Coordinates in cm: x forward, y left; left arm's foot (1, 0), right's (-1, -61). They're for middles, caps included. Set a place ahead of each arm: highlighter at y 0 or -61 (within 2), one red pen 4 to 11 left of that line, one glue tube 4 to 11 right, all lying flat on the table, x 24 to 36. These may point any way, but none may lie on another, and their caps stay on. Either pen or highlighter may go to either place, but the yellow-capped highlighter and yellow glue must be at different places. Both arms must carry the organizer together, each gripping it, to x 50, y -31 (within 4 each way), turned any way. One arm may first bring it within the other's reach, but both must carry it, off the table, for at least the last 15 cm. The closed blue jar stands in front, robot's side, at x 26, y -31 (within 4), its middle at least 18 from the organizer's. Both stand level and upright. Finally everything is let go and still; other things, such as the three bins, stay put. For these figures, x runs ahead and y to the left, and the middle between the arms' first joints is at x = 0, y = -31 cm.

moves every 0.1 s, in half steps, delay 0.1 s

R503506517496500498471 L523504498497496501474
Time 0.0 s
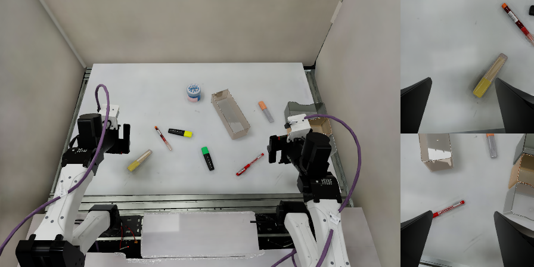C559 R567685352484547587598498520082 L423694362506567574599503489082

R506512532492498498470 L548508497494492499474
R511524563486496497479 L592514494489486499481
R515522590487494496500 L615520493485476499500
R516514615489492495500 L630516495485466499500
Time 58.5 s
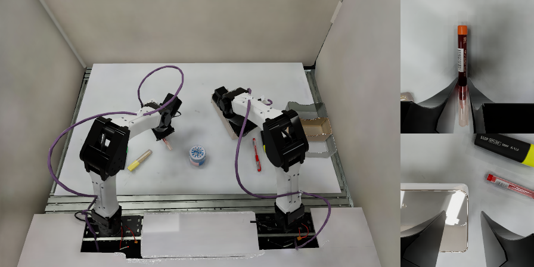C559 R544720385552582522537501407046 L456729385473589538583501556010

R512506490496500494500
R512506490496500494500
R512506490496500494500
R512506490496500494500
R512506490496500494500
R511504492496500494500
R507502495
R504500496
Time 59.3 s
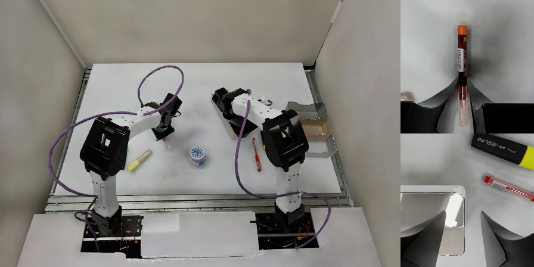C559 R545721385554582521537500407046 L456729385473589537583502556010

R504500496
R503498495
R503498495
R503498495
R503498495
R503498495
R503498495
R502498496
hold
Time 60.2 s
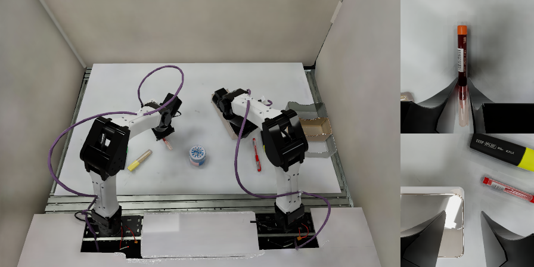C559 R546721384555581521537499407046 L456729385473589537583502556010

hold
hold
hold
R499498502502500501460
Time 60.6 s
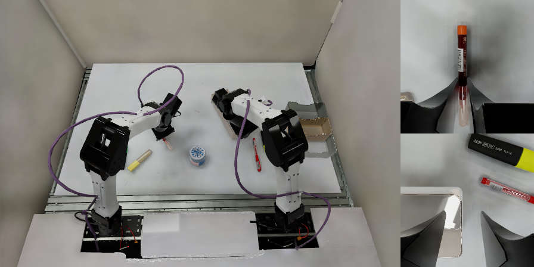C559 R546721384555581520537498407046 L456729385473589537583502556010

R499498502502500501460
R499498502502500501466
R499498502502500501495
hold
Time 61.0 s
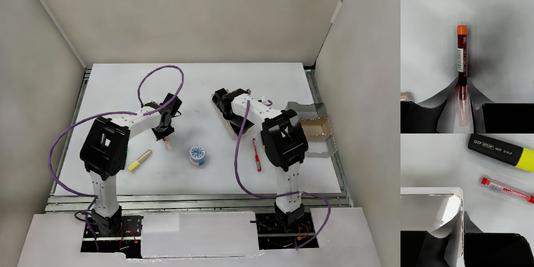C559 R546721384555581520536499407003 L456729385473589537583502556010

hold
hold
L500474500
L500448500500502500490
L476410490500514500490
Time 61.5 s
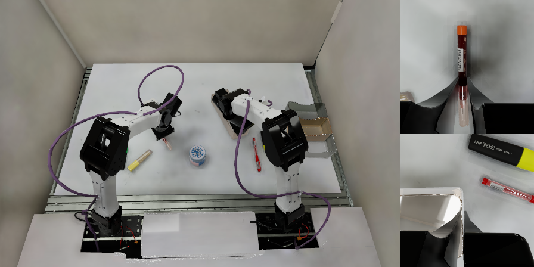C559 R546721384555581521536499407003 L456728385473589537583502556010

L450380480501524498490
L402388458501534498490
L366412447499540497490
L349462432493544501490
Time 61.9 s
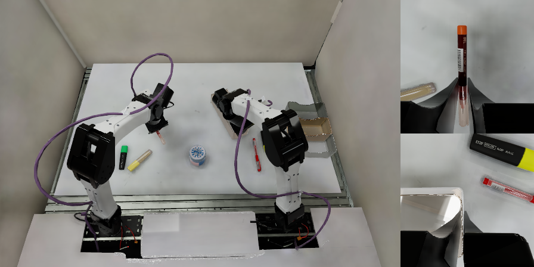C559 R546721385555581521537499407003 L448712385477588542587499549010

R500500496 L357498433491548500490
R500500496 L380512445494552499490
R500500496 L393510454499552497490
R500500496 L406506464503552495490
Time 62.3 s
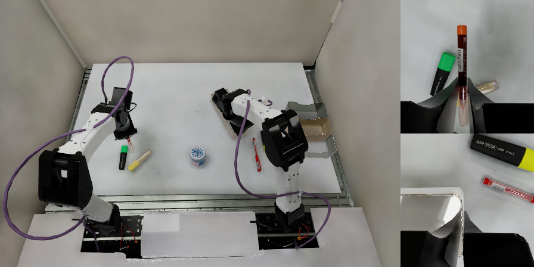C559 R546721385555581521537499407003 L422710374481590540593503538010

R500500496 L411506472505550494490
R500500496 L425522476505548494490
R500500496 L437538478505546494490
R500500496 L461552485507544495490
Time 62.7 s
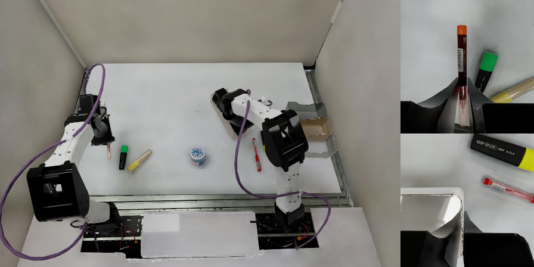C559 R546721385555581521537500407003 L405711368487590541597503524010

R500500496 L477558493509540496490
R500500496 L493558505512534495490
R500498496 L502560510512528495490
R500500496 L506556514510520494490
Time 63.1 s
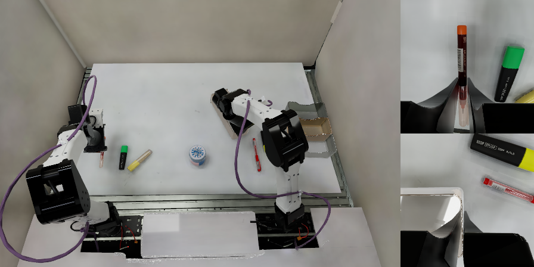C559 R546721385555581521537500407003 L400719365493591542599503511010

L507552513510514494490
L507540513510510494490
L508532511510508494490
L507522508507506495490
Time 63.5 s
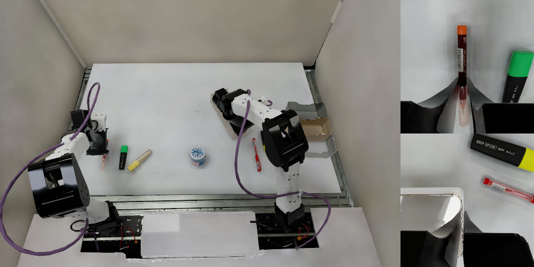C559 R546721385555581521537500407003 L399725365495590543600503506010

L508516506505506494490
L510514503505506494490
L511514501504506493490
L511512501504506493490
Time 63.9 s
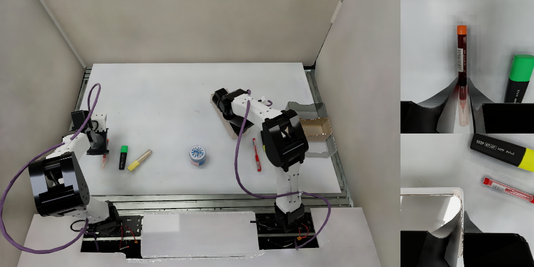C559 R546721385555581521537500407003 L399726366495590544600503506010

L512512499504506493490
L512514499504506493490
L512512499504506493490
L512512499504506493490
L512514499504506493490
L512514499504506493490
L512514499504506493490
L510514498504506493490
L510514498504506493490
L510512498503504495490
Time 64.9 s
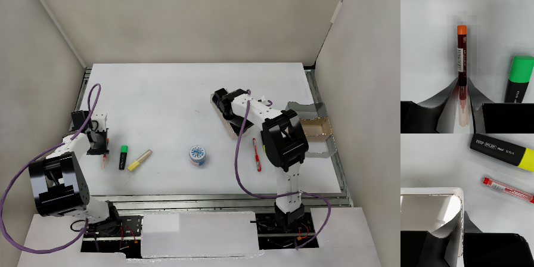C559 R546721385555581521537499407002 L399726367495589545600503505010

L507508499503504495490
L507508499503504495490
L508508497501504494490
L508508497501504494490
L508508497501502494540
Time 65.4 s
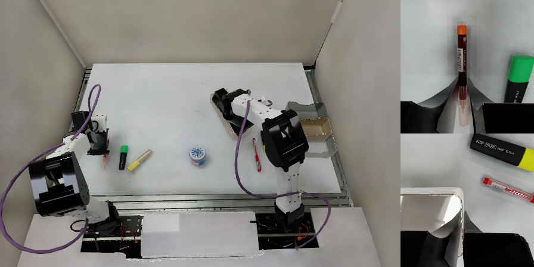C559 R546721385555581521537499407002 L400727367496589545600502504010

L506508496503502495540
L506508496501502494537
L506508496501502494505
L506508496
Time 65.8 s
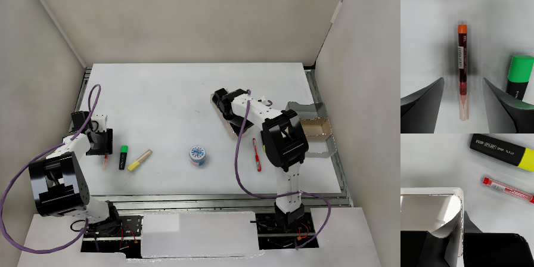C559 R546721385555581521537499407002 L400727367496589545600502504050

L508508497
L508508497
L505508498
R500484500 L505484498
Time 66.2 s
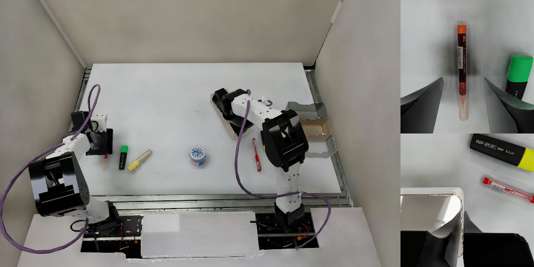C559 R546721385555581521537499407002 L400727367497589545600501504051

R498468499 L504460497
R496440500498498499498 L507414499504502497500
R491414504 L511368505510502498500
R491408513505482503498 L539344515513502500500
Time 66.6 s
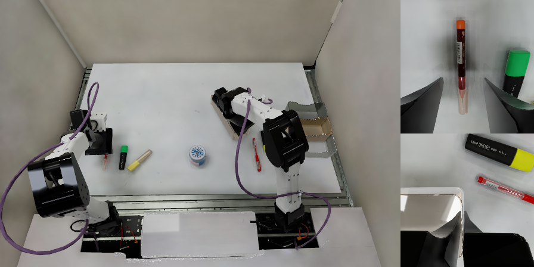C559 R546717383556581518538495408002 L400722366498590544600501504051

R493412523512466504498 L572348516513502497500
R500422540521454508499 L618396514506502496500
R503426557528450512499 L646440512501498494500
R510440574531448513499 L651470515500492496500
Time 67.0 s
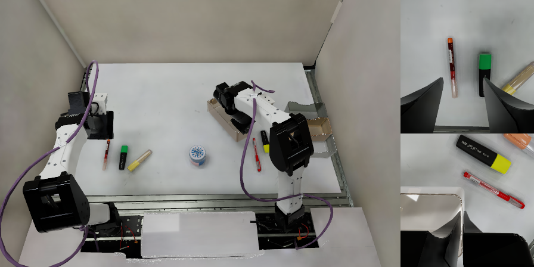C559 R547708377553582519553485417002 L411701372499585553600502499051

R514452589533448514499 L647476524506486496500
R520466599535448515499 L640474538510482498500
R520470604537446516499 L638478546512482499500
R516470608539444517499 L639476553514480498500
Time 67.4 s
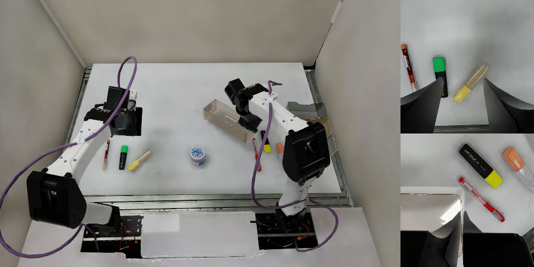C559 R553705378543586528574484435002 L437698375502585553600501495051

R514464612540444518499 L641474554516480499500
R512462615542444519499 L641472554519482498500
R512460615543444521499 L641472552519482498500
R511462613542446519499 L641472550516484499500
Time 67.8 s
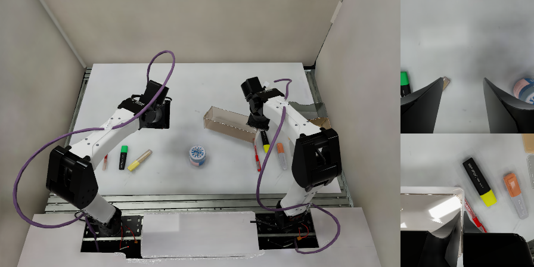C559 R559707381529589535590488458002 L461697382502582557600501496051

R509462612542446519499 L640472547516484499500
R506462610543450517499 L634472544515486501500
R506462606543454517499 L626474538513486502500
R503462602544462515499 L609474532513486502500
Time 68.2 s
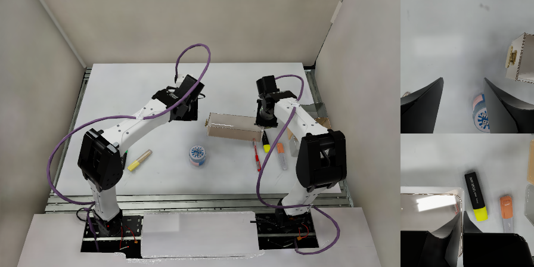C559 R563710384512591539598494482002 L486694390502578563600500497051

R503464597544466515499 L596476527510488503500
R502470595542474514499 L572480518509488504500
R503476593540480513499 L558482513506490505500
R503476593539490511499 L538486505504490506500
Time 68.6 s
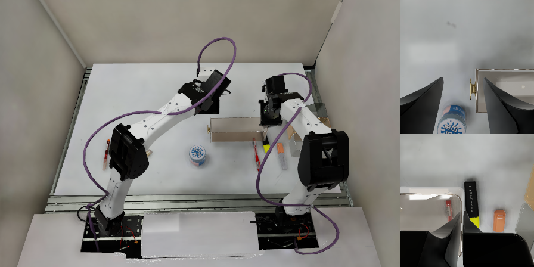C559 R565711387501591542600499500002 L504691396502574567600498499051

R502478590538496510499 L524490501503492508500
R499478587536502509499 L504494496501492507500
R499476582536504509499 L495496493501494507500
R498474580536506509499 L491496491502494505500
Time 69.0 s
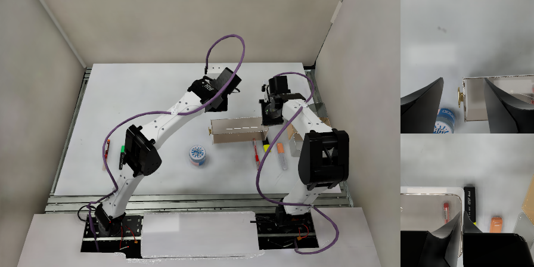C559 R566712388497590543600501506002 L509690398500574568600499501051

R499470578536508509499 L494492495503494504500
R501468579536508509499 L497492496504494502500
R500466580536508509499 L497492496504496502500
R500464580536508509499 L499490497504496502500
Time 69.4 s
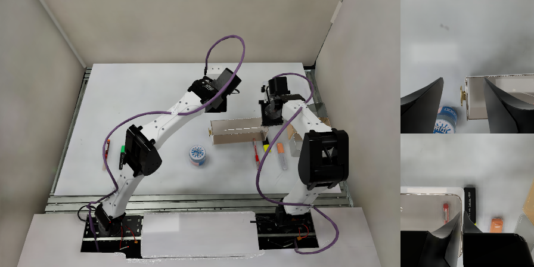C559 R566713388497590543600501506002 L508691397499574567600500501051

R499466578534508508499 L499490497505496503500
R499466578534508508499 L499490497505496503500
R501466579534508508499 L499492497505496503500
R501466579533508510499 L499492497504496502500
R499466578533510510499 L499492497
R499466578533510510499 L502492496
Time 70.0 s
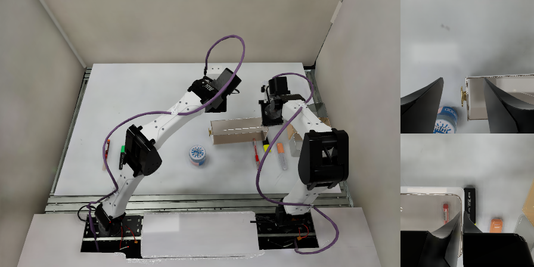C559 R566713388496590543600501507002 L508690397498574567600501502051

R500500500500500500499 L500500500500500500500
hold
R500498504
R499488529513504502499 L504500497
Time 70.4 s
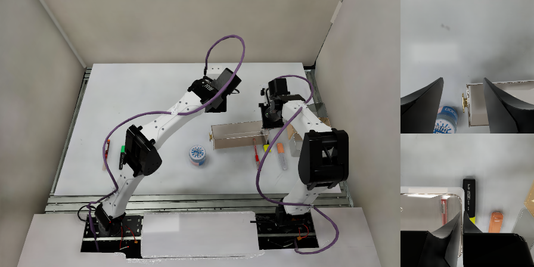C559 R566715383497593536600500509002 L508690397499574567600501501051

R499484538516506504499 L504500497
R498494521510502503499 L504500497
R498498513506502501499 L504500497
R497496519508502502499 L504500497
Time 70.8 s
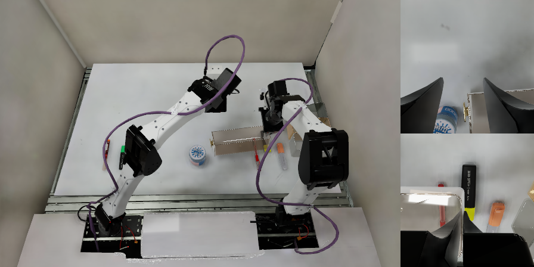C559 R567716379497595530599499511002 L508690397499574567600501501051

R497490532514504503499
R497488538516506504499
R497488538517506502499
R496488540517506502499
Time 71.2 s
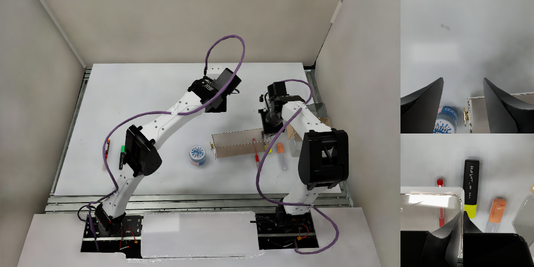C559 R567717377497596528599499512002 L508690397499574567600501501051

R497488541519506503499
R497488541519506503499
R497488541519506503499
R497488538517506502499
R497488538516506504499
R497488538516506504499
R497488538516506504499
R497488538516506504499
R497488538516506504499
R497490537516506504499
R497488537516506504499
R497490537517504502499
R497488537517504502499
R498490535514504503499
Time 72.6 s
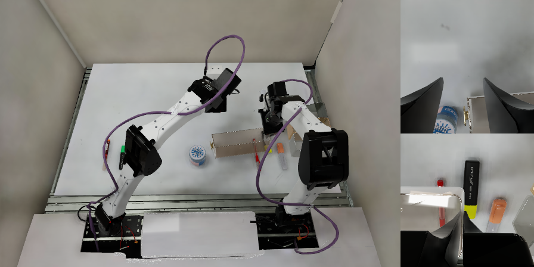C559 R567716378497596528599500511002 L508690397499574567600501501051

R497490532514504503499
R498490530514504503499
R498490530513504502499
R498490530513504502499
R498490530513504502499
R498490530513504502499
R498490530513504502499
R498490530513504502499
R498492526511502501499
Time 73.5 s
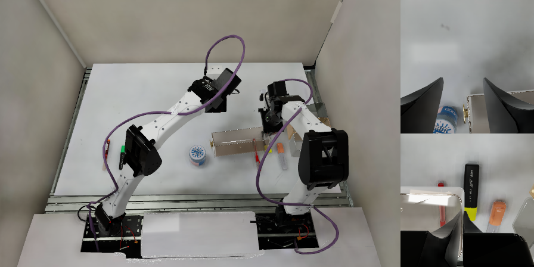C559 R566716379497595530599500510002 L508690397499574567600501501051

R499492520508502502499
R500494513
R501494512
R502494510
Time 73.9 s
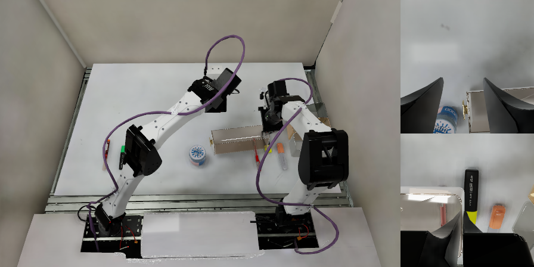C559 R566716381497594533600500510002 L508690397499574567600501501051

R500494509
R500494509
R500494509
R500494509
R500494509
R500494509
R500496509
R501496507
R500496504
R500496504
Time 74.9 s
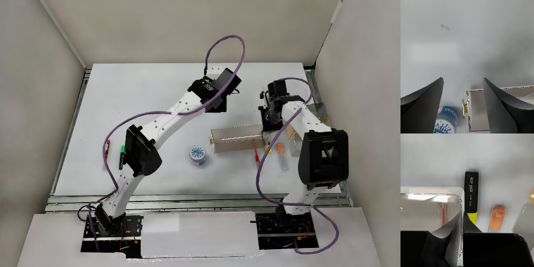C559 R566716381497594534600500510002 L508690397499574567600501501051

R500496504
R500496504
R500496504
R499498502
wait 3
R500480509504500500499
R500460518510502503499
R500450536518504504499
R500448545521506506499
R501462547521508506499
